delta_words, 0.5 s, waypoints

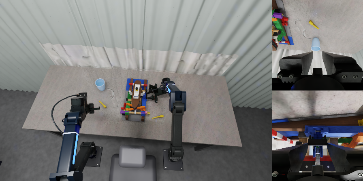R 99 1085 537, -79 62 1, -9 -10 -99, 45. L -301 863 347, -5 82 57, -100 -1 -8, 23. Camera 1173, 0 88 47, 100 0 0

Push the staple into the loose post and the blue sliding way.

R left 4 down 8 near 1 tipaway 0 close 45 L right 0 tipaway 0 open 1
